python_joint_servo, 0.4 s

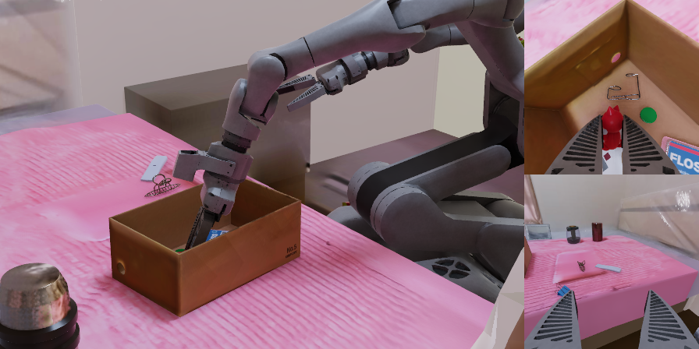R joints -127 3 9 -163 4 -17 5, 341 -272 162, 93 -3 -37, -2 -100 3, 119. L joints -45 28 129 -45 -117 46 6, 734 331 51, 41 8 -91, -15 -98 -15, 33. Camera 1016 1764 833, -27 -88 -38, -96 29 0
right.servo_j([-2.214, 0.060, 0.153, -2.837, 0.072, -0.299, 0.087])
right.gripper.move(0.119)
left.servo_j([-0.793, 0.483, 2.250, -0.786, -2.049, 0.804, 0.106])
left.gripper.move(0.033)

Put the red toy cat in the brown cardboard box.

left.servo_j([-0.791, 0.479, 2.249, -0.778, -2.047, 0.806, 0.100])
left.gripper.move(0.066)
